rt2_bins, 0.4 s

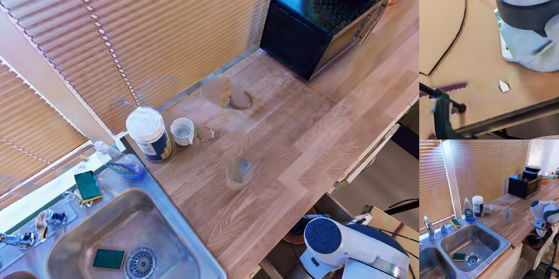R 183 -71 256, -50 -23 -84, 19 91 -37, 22. Camera 511 168 1025, 27 -35 -90, -79 -61 0

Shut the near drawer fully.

0 107 140 108 156 144 123 185
